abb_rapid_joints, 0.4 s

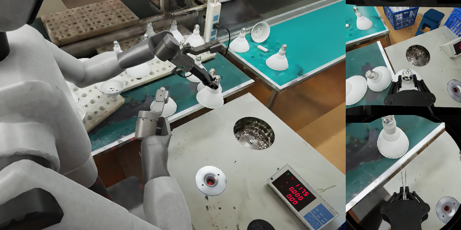R joints 31 26 -73 -109 70 56 -42, 330 61 104, 37 38 -85, 77 -63 5, 7. L joints -29 18 24 -89 -37 61 4, 591 104 206, 66 -35 -66, -39 -92 9, 32. Camera 114 -396 811, 32 56 -77, 87 -50 0
T_ROB_R: MoveAbsJ [31.5,25.8,-72.6,-108.8,70.1,55.9,-42.5], vmax, fine, tool0;
T_ROB_R: g_MoveTo 7.4;
T_ROB_L: MoveAbsJ [-29.3,17.8,23.7,-88.8,-37.0,60.7,4.2], vmax, fine, tool0;
T_ROB_L: g_MoveTo 32.3;

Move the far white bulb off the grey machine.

T_ROB_R: MoveAbsJ [30.2,9.0,-76.9,-100.3,76.7,55.3,-55.8], vmax, fine, tool0;
T_ROB_R: g_MoveTo 0.0;
T_ROB_L: MoveAbsJ [-14.1,40.6,16.5,-98.6,-39.5,47.3,-11.9], vmax, fine, tool0;
T_ROB_L: g_MoveTo 0.0;
